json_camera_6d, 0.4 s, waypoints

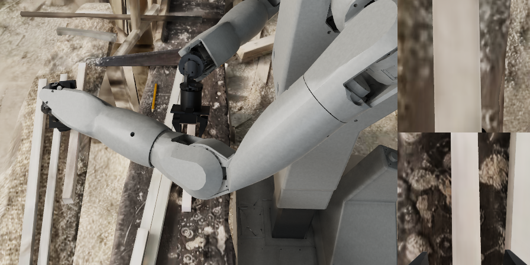R -24 20 1236, -3 94 34, -100 -5 4, 47. L -355 -23 1306, -1 27 96, 100 -9 4, 24. Camera 1024, 0 -64 -77
{"right": {"position": [-0.024, 0.020, 1.236], "rotation": [-0.056, 0.335, -0.941, -0.998, -0.048, 0.043], "gripper": 0.047}, "left": {"position": [-0.355, -0.023, 1.306], "rotation": [-0.098, -0.958, 0.270, 0.995, -0.091, 0.037], "gripper": 0.024}}

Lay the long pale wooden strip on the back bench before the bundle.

{"right": {"position": [-0.027, 0.023, 1.233], "rotation": [-0.041, 0.345, -0.938, -0.999, -0.034, 0.031], "gripper": 0.049}, "left": {"position": [-0.359, -0.028, 1.303], "rotation": [-0.089, -0.961, 0.263, 0.996, -0.080, 0.044], "gripper": 0.000}}
